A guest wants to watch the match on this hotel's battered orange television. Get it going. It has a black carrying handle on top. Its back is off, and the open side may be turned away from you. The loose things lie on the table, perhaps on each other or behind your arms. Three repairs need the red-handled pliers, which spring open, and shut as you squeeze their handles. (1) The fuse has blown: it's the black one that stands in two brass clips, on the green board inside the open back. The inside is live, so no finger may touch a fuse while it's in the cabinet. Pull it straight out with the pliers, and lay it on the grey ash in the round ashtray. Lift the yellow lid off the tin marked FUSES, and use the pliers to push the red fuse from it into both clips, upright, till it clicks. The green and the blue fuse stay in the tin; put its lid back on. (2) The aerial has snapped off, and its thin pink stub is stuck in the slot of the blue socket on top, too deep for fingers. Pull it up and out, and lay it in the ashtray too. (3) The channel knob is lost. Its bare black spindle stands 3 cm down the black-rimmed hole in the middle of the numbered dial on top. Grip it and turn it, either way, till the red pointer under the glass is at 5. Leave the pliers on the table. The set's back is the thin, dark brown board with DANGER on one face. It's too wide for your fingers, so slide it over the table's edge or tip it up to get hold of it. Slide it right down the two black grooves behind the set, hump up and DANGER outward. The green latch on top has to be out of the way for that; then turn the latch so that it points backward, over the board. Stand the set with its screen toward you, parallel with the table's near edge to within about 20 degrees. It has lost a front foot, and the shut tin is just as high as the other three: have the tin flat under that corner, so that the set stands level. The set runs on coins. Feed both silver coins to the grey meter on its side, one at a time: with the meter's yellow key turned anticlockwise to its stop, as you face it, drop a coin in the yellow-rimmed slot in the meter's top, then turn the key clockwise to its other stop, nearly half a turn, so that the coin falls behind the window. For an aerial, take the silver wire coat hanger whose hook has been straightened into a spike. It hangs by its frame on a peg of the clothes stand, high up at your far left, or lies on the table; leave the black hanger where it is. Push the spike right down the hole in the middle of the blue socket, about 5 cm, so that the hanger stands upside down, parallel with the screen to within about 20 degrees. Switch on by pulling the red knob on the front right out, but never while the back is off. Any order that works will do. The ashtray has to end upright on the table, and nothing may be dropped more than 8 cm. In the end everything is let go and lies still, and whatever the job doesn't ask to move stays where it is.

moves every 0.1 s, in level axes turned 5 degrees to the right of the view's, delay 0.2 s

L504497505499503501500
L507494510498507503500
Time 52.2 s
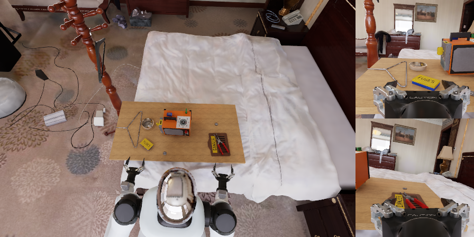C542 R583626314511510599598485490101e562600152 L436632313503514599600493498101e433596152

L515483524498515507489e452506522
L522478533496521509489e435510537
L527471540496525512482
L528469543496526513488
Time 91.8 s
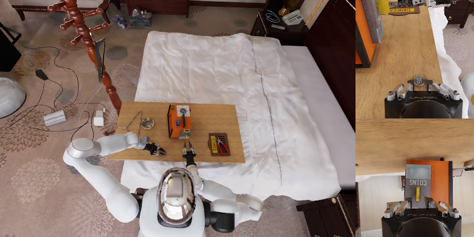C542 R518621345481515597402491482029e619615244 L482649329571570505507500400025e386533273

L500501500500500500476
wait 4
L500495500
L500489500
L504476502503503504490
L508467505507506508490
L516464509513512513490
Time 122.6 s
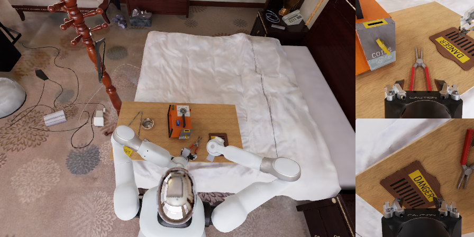C542 R573629346522586545410500543069e631530272 L530639336530571564591500458071e428550307

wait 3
L502502504
L504505507
L507510512
L508513515500501500500
L506513515e501514501
L503509510e499514500
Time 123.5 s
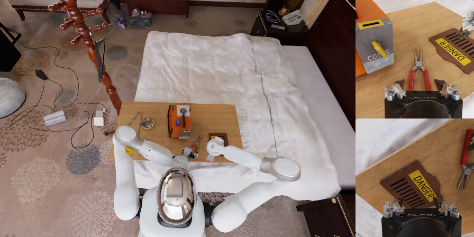C542 R573629346522586545410500543069e631530272 L533642340531570564590500457071e429552308

L503508506
L502508506
L502508504
L501508504
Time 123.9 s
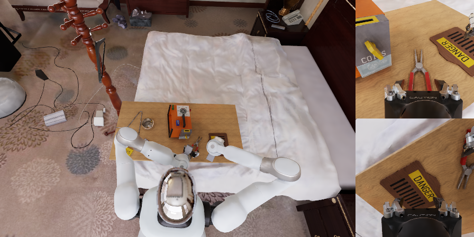C542 R573629346522586545410500543069e631530272 L534645344530570564590500457071e430556308

L502507504e498511499
L501508503e497513498
L500507503
L499504503
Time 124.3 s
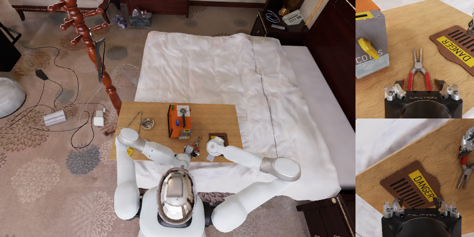C542 R573629346522586545410500543069e631530272 L535648345531570564590500457071e431559308

L500501502500501500473
L500501500500501500473
L498501501500500500482
L497501501500499500495
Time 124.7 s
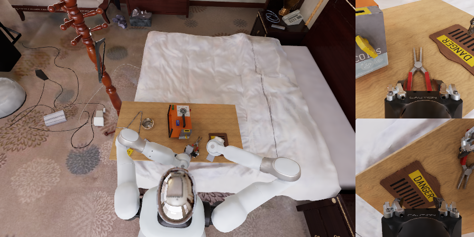C542 R573629346522586545410500543069e631530272 L536649346531570564590500456049e430560308

L498501501
L498501500
L498501500
L498501500500500500507
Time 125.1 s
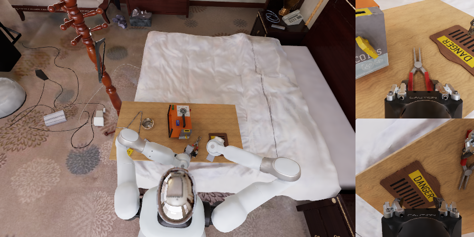C542 R573629346522586545410500543069e631530272 L536649346531570564590500457047e429559307

L499501500
L499502500
hold
hold
L499501499
L499501499
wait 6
L498488499
L498475498499501501500
L486471487500508500500
L472475474500514500500e445484477
L455487466499517502500e429487463
L453489464499519501500
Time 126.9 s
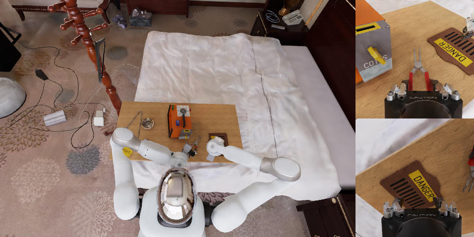C542 R573629346522586545410500543069e631530272 L528641340536572560585501447047e417553301

L446491471499518501500
L443491477500518501500
L439492489502516500500e437497415
L437493496502514500500e449506412
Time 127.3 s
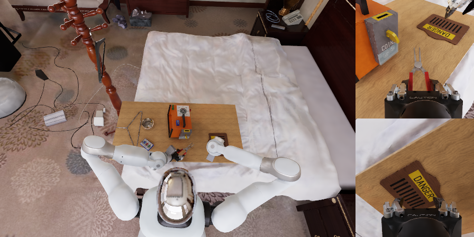C542 R573629346522586545410500543069e631530272 L508638327551573545565501424047e389548278

L435493507502511500500
L436492517504511499500
L436493526505509500500
L437494532505508500500
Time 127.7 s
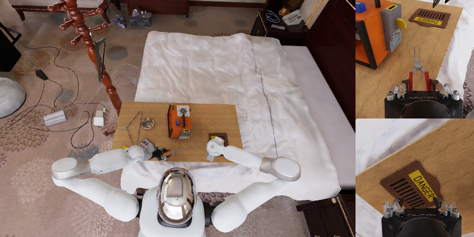C542 R573629346522586545410500543069e631530272 L484635325562571534545503411047e373548249

L442493539505507500500
L442494544505505500500
L448493549505505501500e503502515
L452493552505505502500e506501525
